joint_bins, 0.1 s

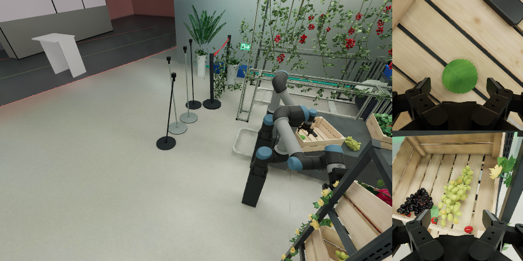R joints -246 -89 100 -167 -103 9, 338 -813 529, 16 -91 -39, -99 -15 -6, 78. L joints -189 -93 142 -140 -82 -78, 362 360 64, 4 13 -99, 93 -36 -1, 85. Camera -110 -1486 1349, -28 72 -63, 93 37 0

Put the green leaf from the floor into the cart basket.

128 128 128 128 128 128 233 128 118 120 147 128 128 255
